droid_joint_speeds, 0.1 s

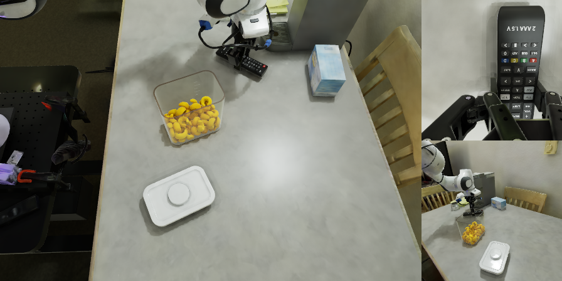R joints 6 58 15 -72 -18 129 62, 716 219 19, 2 0 -100, 62 78 1, 43. Camera 578 -391 691, 3 45 -89, 100 -7 0

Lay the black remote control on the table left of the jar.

[0.01, -0.13, -0.01, -0.15, 0.02, 0.03, 0.00, 0.97]
